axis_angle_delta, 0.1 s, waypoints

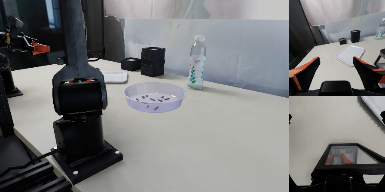R 189 47 23, 1 12 -99, 100 -6 0, 24. L 170 294 177, 98 3 -21, -1 -98 -17, 100. Camera -194 -637 289, 69 63 -36, 67 -74 0

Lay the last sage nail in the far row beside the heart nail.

right position: -0.1 -0.4 0.9; rotation: 0.36 -0.62 0.70 0.1; gripper: 2.3
left position: 0.0 0.0 0.0
